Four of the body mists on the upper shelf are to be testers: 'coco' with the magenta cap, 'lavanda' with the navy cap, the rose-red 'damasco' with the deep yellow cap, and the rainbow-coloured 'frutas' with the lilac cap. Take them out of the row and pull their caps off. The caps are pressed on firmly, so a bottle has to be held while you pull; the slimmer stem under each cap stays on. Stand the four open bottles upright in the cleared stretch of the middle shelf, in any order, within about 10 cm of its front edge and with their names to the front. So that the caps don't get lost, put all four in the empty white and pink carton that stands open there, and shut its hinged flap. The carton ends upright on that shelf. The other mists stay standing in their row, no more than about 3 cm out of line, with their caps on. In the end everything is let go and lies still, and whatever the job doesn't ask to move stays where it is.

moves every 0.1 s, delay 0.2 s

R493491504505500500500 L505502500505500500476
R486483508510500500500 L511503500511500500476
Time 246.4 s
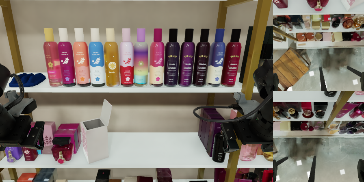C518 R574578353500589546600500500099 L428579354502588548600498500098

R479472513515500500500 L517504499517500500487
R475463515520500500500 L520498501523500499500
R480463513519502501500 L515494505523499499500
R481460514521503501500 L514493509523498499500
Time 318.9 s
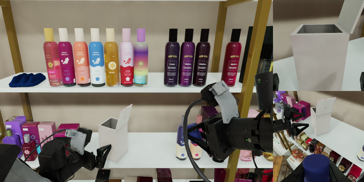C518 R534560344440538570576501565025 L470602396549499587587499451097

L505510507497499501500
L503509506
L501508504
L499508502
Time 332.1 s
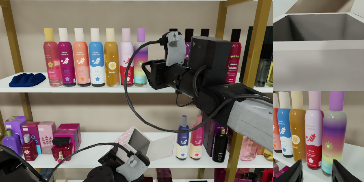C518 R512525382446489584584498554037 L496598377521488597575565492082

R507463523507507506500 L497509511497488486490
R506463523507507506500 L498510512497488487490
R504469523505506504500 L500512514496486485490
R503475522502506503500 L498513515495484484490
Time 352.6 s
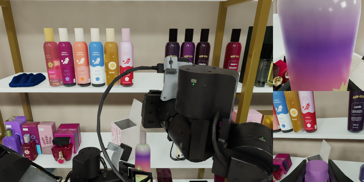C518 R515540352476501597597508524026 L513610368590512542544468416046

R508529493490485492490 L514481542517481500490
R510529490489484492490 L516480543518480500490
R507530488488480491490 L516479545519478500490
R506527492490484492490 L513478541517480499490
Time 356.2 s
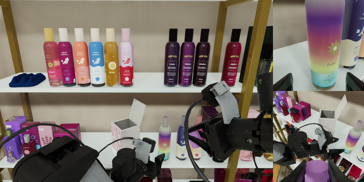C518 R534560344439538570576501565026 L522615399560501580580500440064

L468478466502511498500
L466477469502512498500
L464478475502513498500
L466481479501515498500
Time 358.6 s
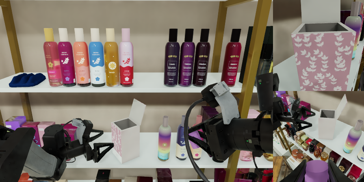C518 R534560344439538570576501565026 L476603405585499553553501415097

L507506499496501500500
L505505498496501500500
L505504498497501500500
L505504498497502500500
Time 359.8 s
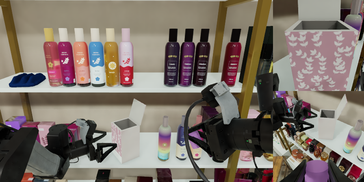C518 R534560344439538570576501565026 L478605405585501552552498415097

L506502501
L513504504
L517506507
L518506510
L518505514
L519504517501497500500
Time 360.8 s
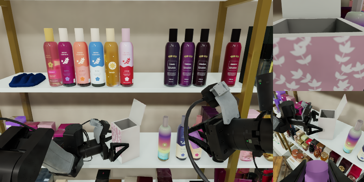C518 R534560344440538570576501565026 L491607410587501549549499413097

L498502504499497500473
L497502503500497500473
L498501501500499500484
L499501501500499500487
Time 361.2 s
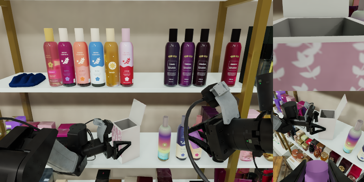C518 R534560344440538570576501565026 L492608412586501551551498414085

L499501501500499500487
L499501501500499500487
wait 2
L499494500
L499487500
L499481500
L499474500
L492469490
L484464480
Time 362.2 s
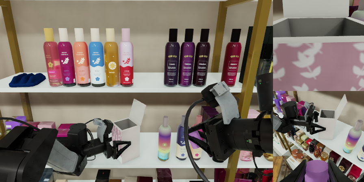C518 R534560344440538570576501565026 L492608412586502551551498414084

L480465466506499502490
L477465458511498505490
L480465459515499506490
L491465462521498509490
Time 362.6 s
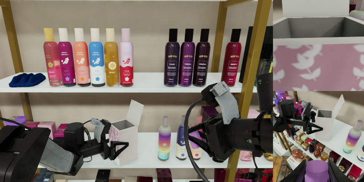C518 R534560344440538570576501565026 L489607407584506553554495416084

L500465466526497512490
R495505500499498499490 L505465466531495515490
R490511500499497499490 L508466466533494517490
R484519501498494498490 L510468467534494518490
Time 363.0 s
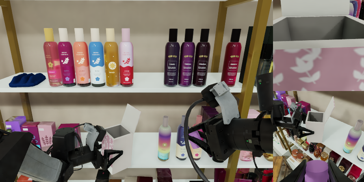C518 R534560344440538570576501565026 L485607396581511557557506418084

R480523502499493498490 L508468469534494518490
R477524503500492498490 L506466471535493518490
R475524504501492498490 L504463472536492518490
R474524506501492498490 L504459473538492517490
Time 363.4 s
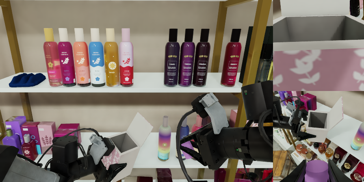C518 R529568344436543564571503570026 L489609384576517562556532423083

R475521508502493498490 L504453476540492515490
R482512509503496499490 L501447487536494509490
R484510511503497500490 L500443489536494508490
R486508511503498501490 L501440489537494507490
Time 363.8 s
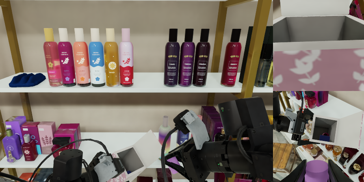C518 R521578344432547556564502577026 L492614373570524567548554431083

R486507509503498501490 L501441488536494505490
R487506509502498501490 L504442487534496503490
R488504509 L502441491532496501490
R490503508 L500437494532496499490
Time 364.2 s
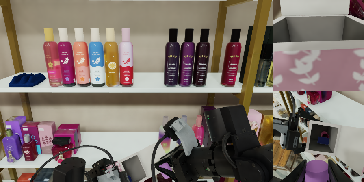C518 R517583346431549553562502579026 L493615368565525572539570441083

R491503507 L501433496532496496490
R493500506 L501433499530497494490
R492500506 L501434499529498493490
R492501506 L501433498528498492490
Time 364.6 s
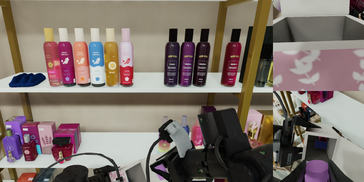C518 R515586347430549553561501579026 L494617364561526575532579447083

R491503506 L502431497529498492490
R493503506 L503430498528499490490
R494500505 L502430500527499489490
R496498504 L501431503525499488490
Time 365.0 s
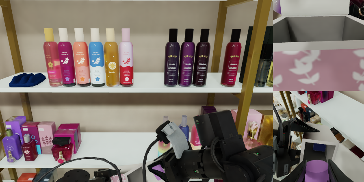C518 R514587348430548553561501579026 L494618362559526577527583451083

R496497502 L501431503524499487490
R496498502 L502431503524500486490
R497498502 L502431502523500486490
R497498502 L502435502522500486490
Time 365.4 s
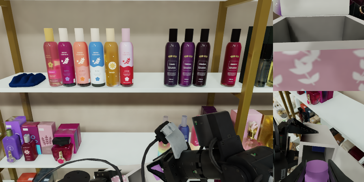C518 R513587349430548554561501579026 L494617362558525577525585453083

R498499501 L502444502520500488490
L503456503516500490490
L502468503512500493490
L502476502509500494490
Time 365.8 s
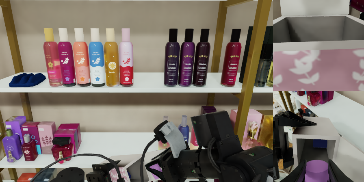C518 R512587349430547554561501579026 L494607362559513579531588463083

L501480502507500495490
L501485502505500496490
L501490502503500497490
L501494502
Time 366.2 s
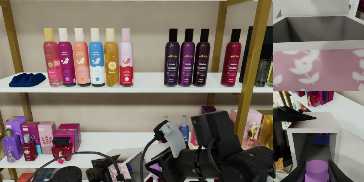C518 R512587349430547554561501579026 L494602362560505580534589469083

L501498502
hold
hold
hold
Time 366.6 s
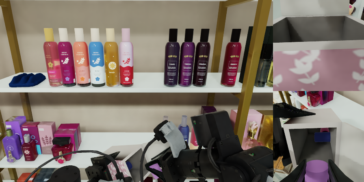C518 R512587350430547554561501579026 L495600362560501580536589472083

hold
hold
hold
hold
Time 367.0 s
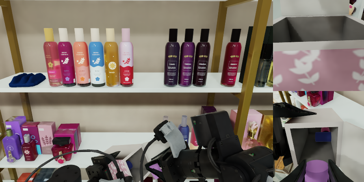C518 R512587349430547554561501579026 L495600362560501580536589472083

hold
R490502506501501499490
R479504512502503498490
R472508519502503499490
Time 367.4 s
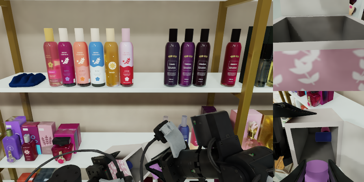C518 R512587349430547554561501579026 L495600362560501580536589471083

R473507526503504500490
R479506528504505501490
R481506527504504502490
R484503522504503503490
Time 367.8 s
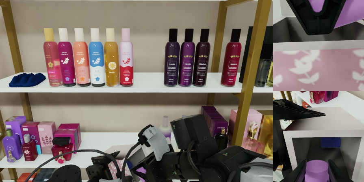C518 R503593353431550552560500580026 L494600363559502580536589471083

R486503519504502503490 L504496496501503500490
R492500512503502502490 L503496497
R496497507503501502490 L501496498
R498495505502501502514 L499497499
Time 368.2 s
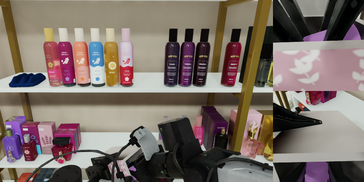C518 R498596358432549554562499578026 L494601363559503581536589470083

R499497504501501502513 L499497499
R499498503501501501512 L498498500
R499499502 L498498500
R499500501
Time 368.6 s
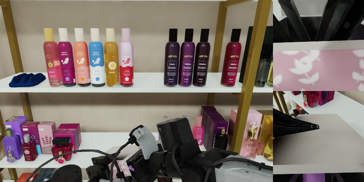C518 R498595360433548556563498577037 L495600363560502580536589470083

hold
R509495492 L499502500
R518488484 L500502500
R528481476 L500502500
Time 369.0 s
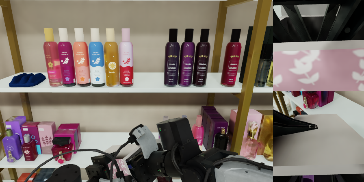C518 R498595360432547557563498577038 L495600362560502580536589471083

R534476471 L500502500
R535480470
R535487470498497499500
R536490471498495500500
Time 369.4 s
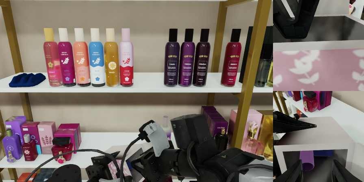C518 R505588354432544559565498576038 L495600362560502580536589471083

R537489471499494501500
R537492475502490505536
R537495478504486509536
R527499482504485509519
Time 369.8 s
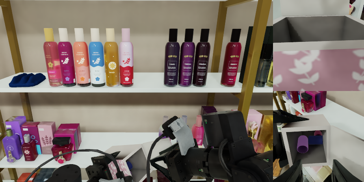C518 R518582349431541560566499575046 L495600362560502580536589471083

R519499481505482510500 L496500505499497496490
R514494480508479512500 L492500509498494492490
R516494483508482512500 L487500516497489485490
R513493484508483511500 L483500521496485480490
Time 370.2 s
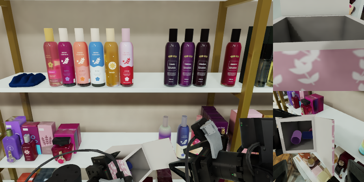C518 R531581348425531559562501578074 L494600363560502580536588471083

R502495484505485508500 L479499524495483477490
R496495485504488505500 L476495524496482475490
R494496487502492503500 L475490525497481473490
R495495488502495502500 L474488526498480472490
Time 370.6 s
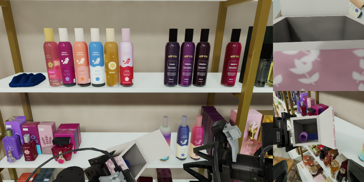C518 R537581347418521553554502584074 L491602368550500587551581471084

R496497490500496502500 L473487527498480472490
R497497491500497502500 L473488526498480472490
R498498493 L472492526498480472490
R499499496 L472495525497480473490
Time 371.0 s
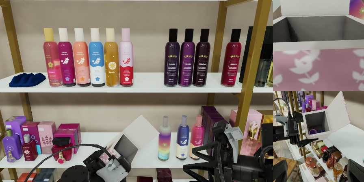C518 R536580345415519549550501586074 L486601375533495594571567479084

L472499525496480473490
L472500524495480474490
L473503524495481474490
L473509524493481475490
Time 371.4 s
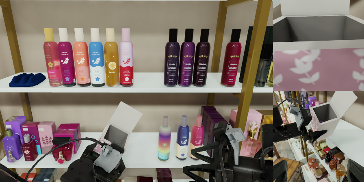C518 R536580344414518547548502587074 L479598382513491599588547493084

L474516524491482477490
L475521524489482478490
L474524527488482478490
L474526530488482478490
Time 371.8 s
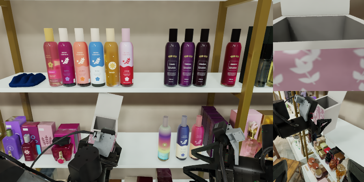C518 R536580344414518547548502587074 L473594390493491599597523509084

L477530533489486483490
L481534531490491489490
L486536527490494495490
L490534523491497497490
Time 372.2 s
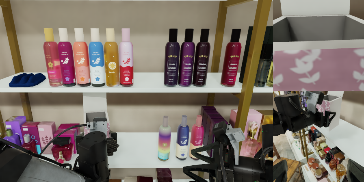C518 R536580344414518547549502587074 L466593399476498597597503524084

L494528518492498498490
L496522515494499499490
L497519513495500499490
L498519513495501500490
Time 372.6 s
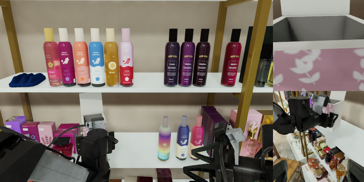C518 R536580344414518547549502587074 L463598405472503596596500528083

L497520512495501500490
L497521512495501500490
L497521512495500500490
L498520511495500500490
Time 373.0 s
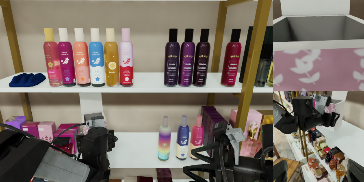C518 R536580344414518547549502587074 L462599409472503596596499528083

L498518508496500500490
L498517505496501501490
L498517503496501501490
L498516503496500500490
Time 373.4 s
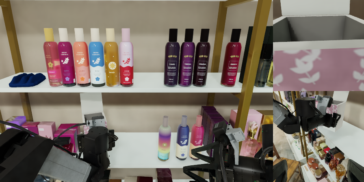C518 R536580344414518548549502587074 L462600411472504596596499528083

L498516503496500500490
L498514502496500500490
L499510501497500500490
L499505500
